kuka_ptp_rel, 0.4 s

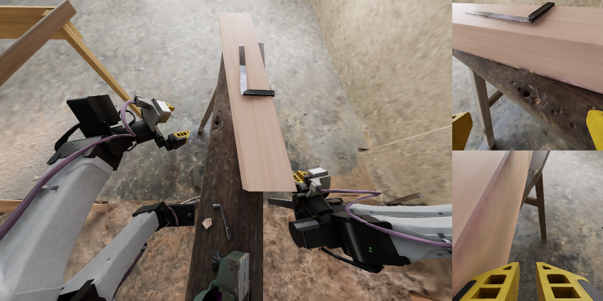R joints 97 59 29 -62 62 85, 129 -171 121, 88 10 -47, 17 -98 12, 13. L joints 11 67 44 -22 57 47, 303 229 203, 54 -75 -38, -83 -54 -11, 94. Camera 78 91 565, 32 -4 -95, -3 -100 3

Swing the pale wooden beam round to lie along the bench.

R: PTP_REL {A1 0.31, A2 4.36, A3 2.66, A4 2.03, A5 0.55, A6 0.50}
R: GRIP(13.8)
L: GRIP(93.5)
